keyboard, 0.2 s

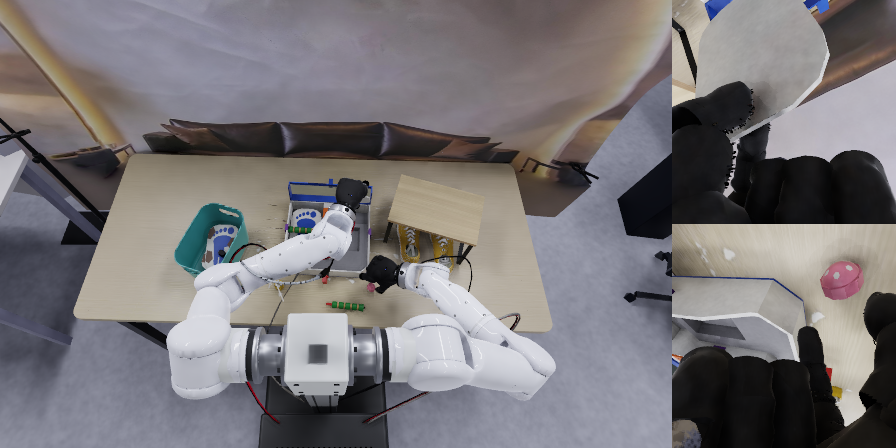R 135 1215 465, -19 97 -13, 63 2 -77, 36, tips -47 -122 198, -26 -164 198, -42 -128 96, -29 -131 86, -8 -124 84. L 77 1014 672, 36 86 35, 2 -39 92, 2, tips -2 150 191, -5 153 177, -28 134 93, -16 135 89, 2 128 78. Camera 1279, 1 87 49, 100 -1 0

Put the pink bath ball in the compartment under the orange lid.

R> f3 l1 z3 L> d2 f20 s3 i1 q1 j2 x2
